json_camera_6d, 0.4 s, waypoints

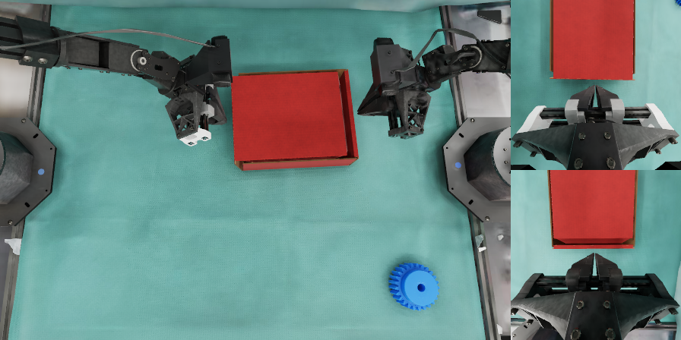R 208 -114 659, -50 20 84, -5 -98 21, 0. L -66 -98 661, 53 27 80, 8 93 -37, 0. Camera 680, 2 -21 -98
{"right": {"position": [0.208, -0.114, 0.659], "rotation": [-0.867, -0.065, -0.494, -0.045, -0.977, 0.208], "gripper": 0.000}, "left": {"position": [-0.066, -0.098, 0.661], "rotation": [0.845, -0.260, -0.467, 0.082, 0.926, -0.367], "gripper": 0.000}}

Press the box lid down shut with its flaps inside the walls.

{"right": {"position": [0.202, -0.110, 0.669], "rotation": [-0.868, -0.078, -0.491, -0.036, -0.975, 0.219], "gripper": 0.000}, "left": {"position": [-0.062, -0.098, 0.661], "rotation": [0.847, -0.253, -0.468, 0.073, 0.927, -0.368], "gripper": 0.000}}
